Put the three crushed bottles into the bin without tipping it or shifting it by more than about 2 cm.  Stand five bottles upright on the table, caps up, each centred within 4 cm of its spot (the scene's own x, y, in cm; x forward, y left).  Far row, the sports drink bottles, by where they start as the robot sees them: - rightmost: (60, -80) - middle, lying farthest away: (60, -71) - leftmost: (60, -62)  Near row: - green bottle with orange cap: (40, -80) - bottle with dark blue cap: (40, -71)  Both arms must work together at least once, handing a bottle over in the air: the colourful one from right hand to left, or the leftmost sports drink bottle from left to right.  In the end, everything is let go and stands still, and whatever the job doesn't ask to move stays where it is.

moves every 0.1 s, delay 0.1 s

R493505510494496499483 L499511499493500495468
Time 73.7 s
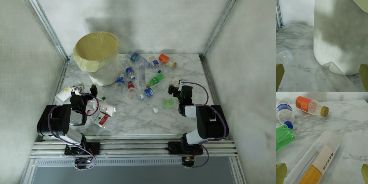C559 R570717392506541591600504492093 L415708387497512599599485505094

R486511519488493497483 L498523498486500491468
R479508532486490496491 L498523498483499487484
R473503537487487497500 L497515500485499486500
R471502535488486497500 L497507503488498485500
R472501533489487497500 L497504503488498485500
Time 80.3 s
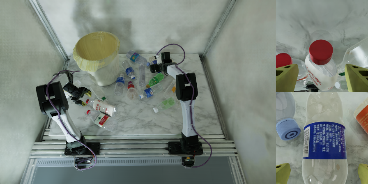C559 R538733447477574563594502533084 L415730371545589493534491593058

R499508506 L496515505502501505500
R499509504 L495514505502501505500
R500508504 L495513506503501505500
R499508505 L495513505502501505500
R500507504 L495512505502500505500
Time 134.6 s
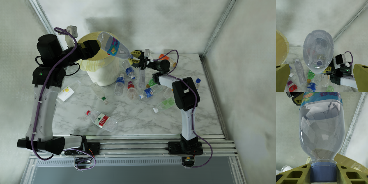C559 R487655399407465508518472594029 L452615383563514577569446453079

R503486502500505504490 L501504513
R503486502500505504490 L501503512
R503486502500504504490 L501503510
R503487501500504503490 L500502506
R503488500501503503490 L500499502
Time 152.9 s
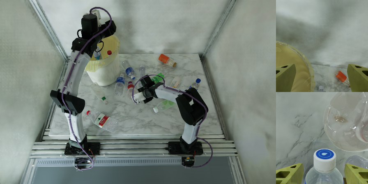C559 R508730380472590533457457580051 L459628430526525593588454488064

R499504503 L491525489493501507500
R499504503 L485535492489500511500
R499504503 L479541491487499515500
R499504503 L476538491487499515500
R499504503 L473534483487499518500
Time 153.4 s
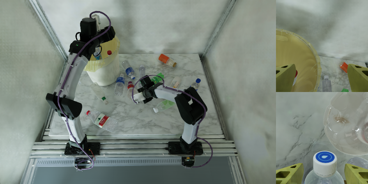C559 R507732380472590533457457580051 L454638426522539589592461494064

R499505504 L471528476487500519500
R499504503 L474523476489500518500
R499504503 L472519475491499519500
R499503503 L474517477492498518500
R498503503 L475517478492498518500
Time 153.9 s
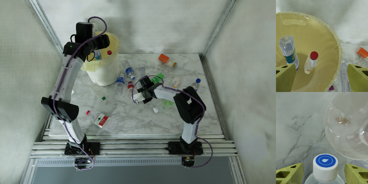C559 R507733381472590533457457580051 L447644417516552584597477496064

R499503503 L477515483493498516500
R499503503 L478514486494498514500
R499503503 L480514488494498513500
R498503503 L482513490495498511500
R499503503 L484511492496498510500
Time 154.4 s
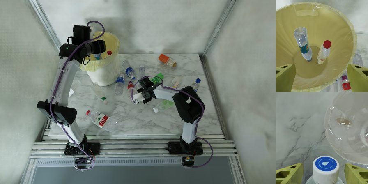C559 R507734381472590533457457580051 L442646412509559581599489498064

R499502503 L486510494497498509500
R499502503 L486509494497498509500
R499503502 L486510494497498509500
R498504503 L486510494497498509500
R499503502 L487509496497498507500
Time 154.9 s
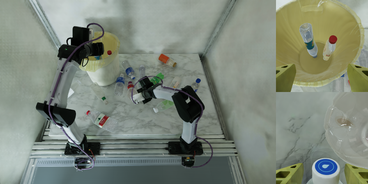C559 R507735381472590533457457580051 L439647409505561579600494498064

R499502502 L489507498498498506500
L491506500498498505500
L492506500499498505500
L492505500499498505500
L493505501499498505500
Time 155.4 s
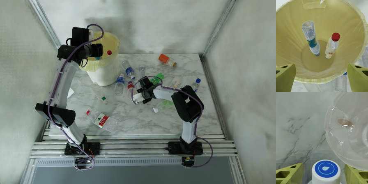C559 R506736382472590533457457579051 L438648408503562578600496499064

L494504501499499504500
L496504501
L497504500
L499503500
hold
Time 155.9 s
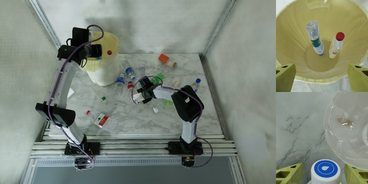C559 R507736382472590533457457580051 L436649408500563578600500500064

hold
hold
hold
R500500500500500500460
R500500500500500500460
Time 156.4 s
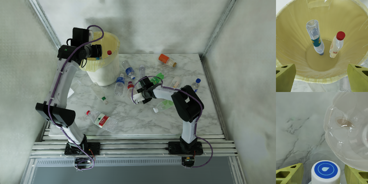C559 R506736382471590533457457580032 L436649408500563578600500500064

R500500500500500500468
R500500500500500500472
R500500500500500500472
R500500500500500500472
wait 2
R500493499499500501490
R500486498
R498468499501500507490
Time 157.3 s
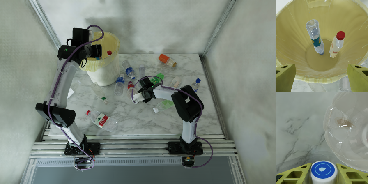C559 R506736382471590533458457580029 L436649408500563578600500500064

R496451500503500512490
R495437502506500518490
R494429503509501522490
R495435500509502523490
R495445497508502523490
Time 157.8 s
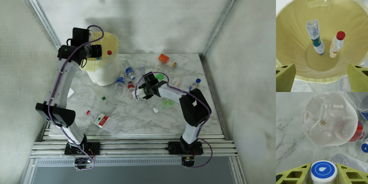C559 R506719383456581538467446577029 L436649408500563578600500500064

R495453497507503522490
R496454498507503522490
R496455499508504520490
R496456500508504519490
R495464500507503515490
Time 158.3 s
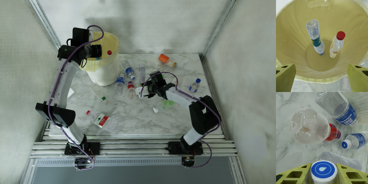C559 R506710382443569544482437575029 L436649408500563578600500500064

R496472501506502511490
R497478501505501508490
R498479501504501506490
R498480501504501505490
R498480500504501505490
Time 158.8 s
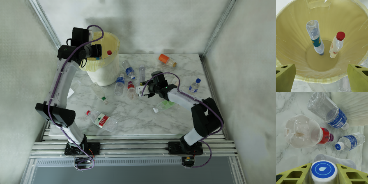C559 R505707382439565545486435575029 L436649408500563578600500500064

R499482500504501504490
R499487500503500503490
R499495500
hold
R500503500
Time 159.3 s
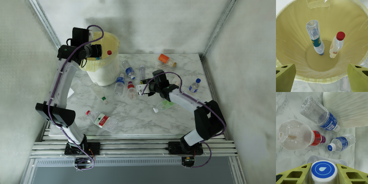C559 R505702382437561548489432572029 L436649408500563578600500500064

R500503500
R500503500
R500503500
R500503500
R500503500
R500503500
R500503500
R500503500
R500503500
R500503500
R500503500
R500503500
R500503500
R500502500
R500502500
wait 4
R505495506500504504490 L511502491498501497500
R510490513499507507490 L523504481496502494500
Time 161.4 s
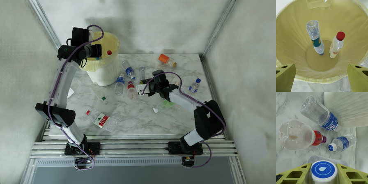C559 R505702382437561548489432573029 L436649408500563578600500500064

R509490513500507507490 L521503481496501494500
R512485517500509509490 L529502477496503493500
R514483518500510511490 L533500474496503491500
R520481522499512513490 L540499470496503489500
R516483518500510511490 L533498473497503491500
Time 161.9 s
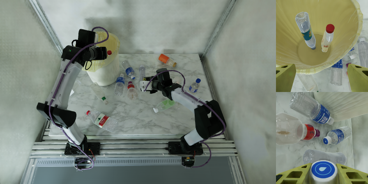C559 R512700389438557555505433574029 L447651403507567574600492498064

R517481518500509512490 L533500478497502491500
R518480519501510513490 L535504482496501490500
R524478523501512514490 L543508483495502489500
R518481518501509511490 L535508487495501492500
R520480518501509511490 L531513492494500493500
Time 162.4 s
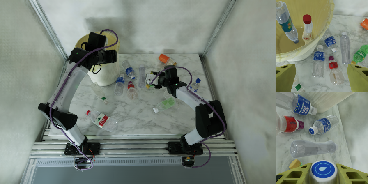C559 R521696397441550563523435573029 L461651397517567572598481494064

R523479520501510512490 L530517498494500494500
R528477524502512513490 L532521500493500495500
R532475526503512514490 L534523501493500495500
R532474527503511514490 L533522502493500495500
R533473527504511514490 L532521502494499495500
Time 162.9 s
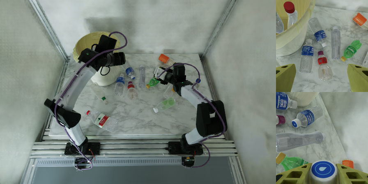C559 R534693404445543572542440568029 L471657397520572567597476497064

R521474521504508511490 L524515501496500496500
R521470521506507511490 L524517502496500496500
R525466522507508512490 L525518503496499496500
R534465526507510513490 L529523506495499496500
R527469522507508510490 L526519505496500497500
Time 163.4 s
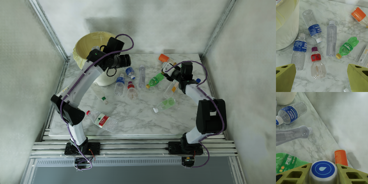C559 R546690411451537579558446562029 L478664397521575562596473500064

R526468520507507510490 L526518506497500497500
R527468520508506511490 L526517506497499496500
R534466522508508512490 L529520507497499496500
R529469519508507509490 L525518506497500496500
R528468517508506509490 L524520506497500497500
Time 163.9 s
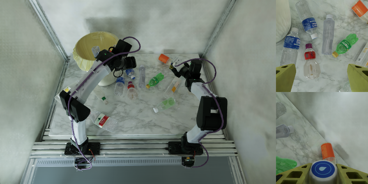C559 R560686417457529585571453552029 L486672399521579557596472504064

R529467516509505510490 L524520506497499497500
R537466518509506511490 L528523507497499496500
R530469515508505508490 L524520505497500497500
R529469513509505508490 L523523505497499497500
R530469512509504509490 L523523506497499497500
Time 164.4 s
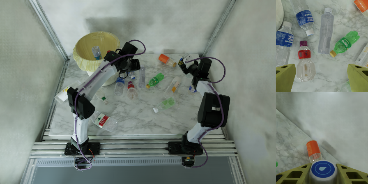C559 R572683421462522590579458544029 L490679401521581554595471507064

R537469514510505510490 L525526507497499497500
R532471512509504508490 L522522505497500498500
R532473510509504508490 L521525505497499498500
R532473509509503509490 L521525505496499498500
R539474510510503510490 L523529505496498498500
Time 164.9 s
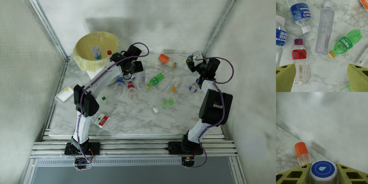C559 R585680424466514593586465537029 L495687403521584551595470511064

R533476508509503507490 L520525503497499498500
R532481507508502507490 L517528502496499499500
R531484506508501508490 L516529503495498499500
R537488507508502510490 L516536504494498499500
R531488505507502508490 L514532503494498499500
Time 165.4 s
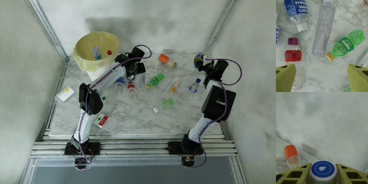C559 R600681425469506595592475531029 L499696406519586548594470516064

R530492505506503508490 L509531502494497499500
R528495507506502509490 L506529504494496499500
R534501509506503510490 L503531507493495499500
R531501507505504508490 L503529506493496500500
R530501513505506509490 L494528507492495500500
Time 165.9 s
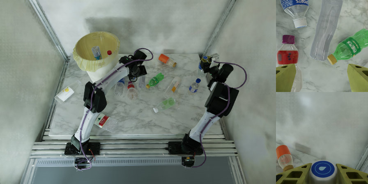C559 R613689427474502597596487526029 L501705407518588543593470521064

R528497520507508509490 L483526508491493501500
R532499527508510511490 L475526510490491501500
R526497520506509508490 L479523506491493502500
R522497525507512507490 L481524503491494502500
R519492529508513506490 L485522501492496502500
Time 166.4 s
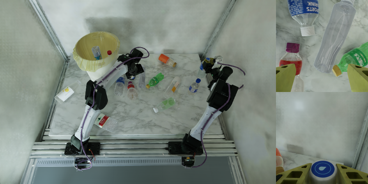C559 R620695433479498598598499521029 L495709413516590540590471531064

R518491533510514505490 L486521502493496501500
R512493525507511504490 L488519501494497502500
R507497516506508502490 L491521501494497502500
R507497510506507501490 L495522500494498502500
R507498509506506500490 L497524499494499502500
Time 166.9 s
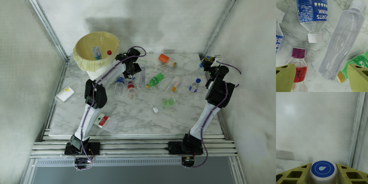C559 R623699440488494599599502512029 L492711416515591539589470535064

R506498508505505500490 L496522498495499502500
R504496508505504499490 L495521497495499502500
R504495507504504499490 L495520498495499502500
R504497507503504500490 L496522498495499502500
R503500507503504500490 L497523498495499502500
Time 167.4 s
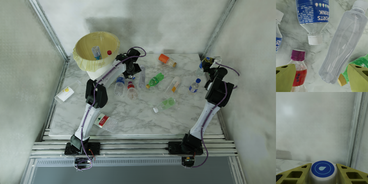C559 R624702440489493599599502511029 L491713416514591538589471535064

R503501507502504500490 L497524498495499502500
R503503507502504500490 L498522498496499502500
R503502507501503501490 L498520498496500502500
R504502507501503501490 L498519498496500501500
R504502507501503501490 L498519498496500501500
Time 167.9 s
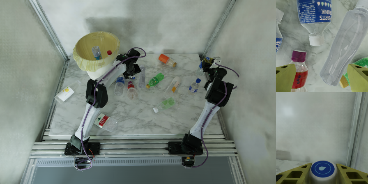C559 R624702440489491599599501511029 L491715416514592537589472536064

R503502507500503501490 L498519498496499501500
R503502506500503501490 L498519498496499502500
R503502506500503501490 L498518497496500502500
R503503506500503501490 L498514497497500501500
R503503504500503501490 L498507498
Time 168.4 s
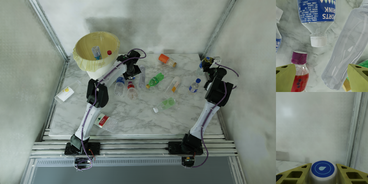C559 R624702442491490599600501509029 L491720416513593534589474537064

R502502502
R501502501 L500496501
R501502500 L501496500
R500502500 L500497500
R500502500 L500497500
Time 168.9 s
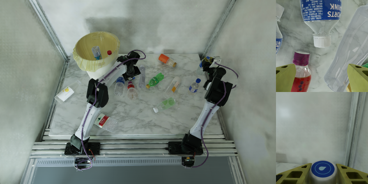C559 R625702442493490599600501507029 L490721416513593534589474537064

R500502500 L500497499
R500502500 L500497499
L500497499
L501495500
L500495500
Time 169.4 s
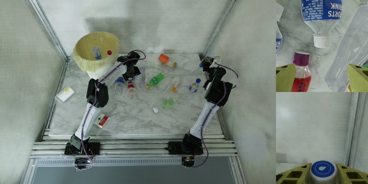C559 R625702442493490599600501507029 L490721416512593534589475537064

L500495500
L500495500
L500495500
L500496500
L500496500
L500496500
L500496500
L501503506501498500484
L501511512501496499484
L502519516501495499491
L503528519500495499500
L502533515499497501500
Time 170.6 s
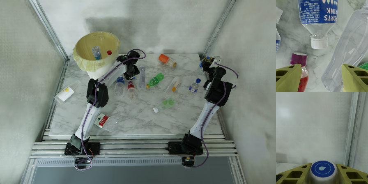C559 R625702442493490599600501507029 L491720418514592537587471539049

L501538512498498502500
L501535509
L502528510
L502527510
L501528509
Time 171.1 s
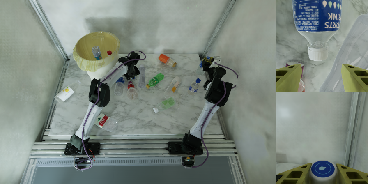C559 R625702442493490599600501507029 L492726420513593535587472540049

L501528509
L500528508
L500530508
L499531508498499502500
L499531507497499502500
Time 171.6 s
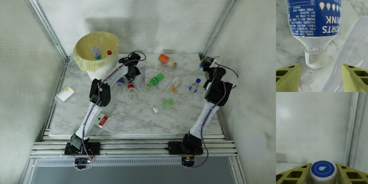C559 R625702442493490599600501507029 L492729422513592536587472540049

L499526506
L499522503
L498520501
L499519501
L499519501
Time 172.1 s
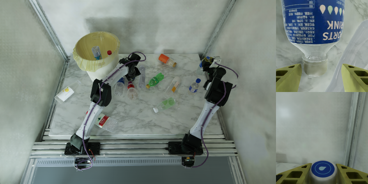C559 R625702442493490599600501507029 L493731423513592536587472540049

L498518500498499502500
L497514498498499502500
L497507499
L498505499
L498505499
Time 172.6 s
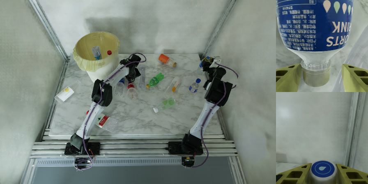C559 R625702442493490599600501507029 L493734423512593535587473541049

L498505499
L498504499
L499503500
hold
L500498502
L499499502
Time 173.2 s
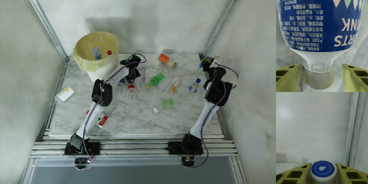C559 R625702442493490599600501507029 L492736423512593534587474542049

hold
hold
hold
hold
R500497500499500501528 L500499500500500500460
